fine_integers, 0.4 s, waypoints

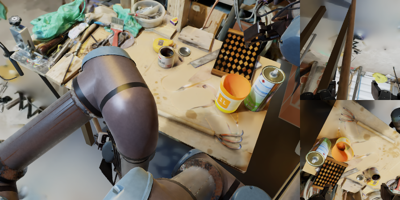R 374 -360 402, 46 4 -89, -3 100 3, 87. L 446 122 -192, 58 64 -50, -80 56 -21, 66. Camera -117 -13 861, 57 -8 -82, -5 -100 6
37393,-36020,40213,-238,26657,514,8706,44602,12152,-19218,-10831,18133,3519,6587

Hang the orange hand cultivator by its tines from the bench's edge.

37561,-32240,32902,-4140,27149,686,7560,37000,11204,-4151,-13586,19928,-41,6557
